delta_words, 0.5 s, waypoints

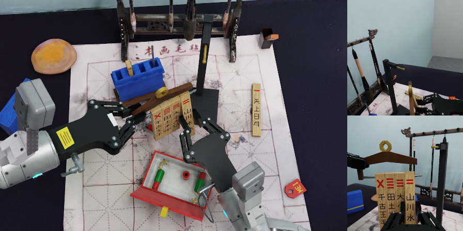R 29 643 284, -49 -16 86, 87 -1 50, 18. L -57 565 260, 84 23 49, 50 1 -87, 8. Camera 808, 0 91 41, 100 0 0

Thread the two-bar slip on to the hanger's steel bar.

R left 3 near 2 tipaway 0 open 15 L close 8
